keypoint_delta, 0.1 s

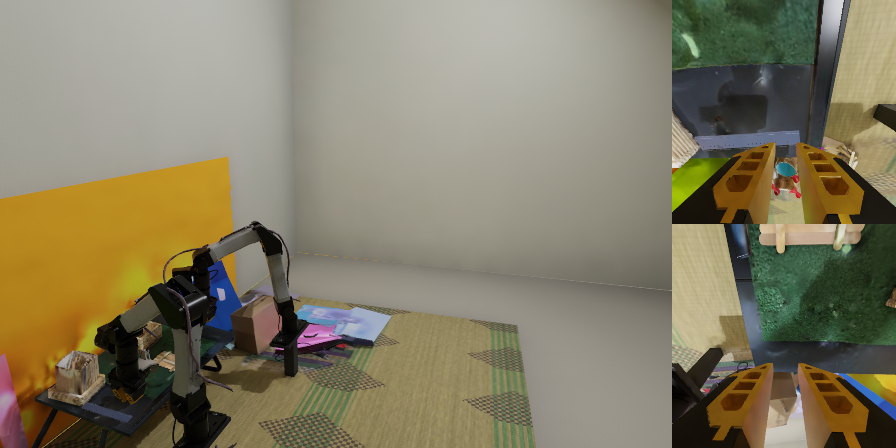R -490 749 1513, -8 99 9, -95 -10 30, 24. L -600 812 1135, -11 99 7, 94 13 -31, 20. Camera 855, 0 25 97, 100 0 0

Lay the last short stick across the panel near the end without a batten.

R502497509492500499500500496 L500500500496499502504501499
